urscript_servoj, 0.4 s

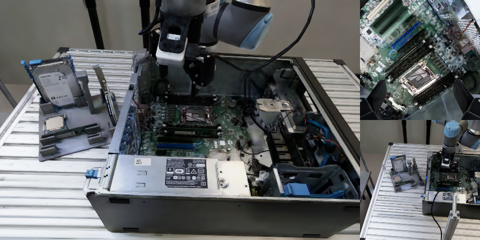R joints 56 -102 124 -110 -91 9, 375 -94 179, -5 1 -100, -67 -74 2, 88. Camera 763 -112 477, -69 5 -72, 2 100 5
servoj([0.9859, -1.7762, 2.1674, -1.9225, -1.5908, 0.1500])
rq_move(0)

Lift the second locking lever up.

servoj([1.0006, -1.7999, 2.3197, -2.0800, -1.5803, 0.7286])
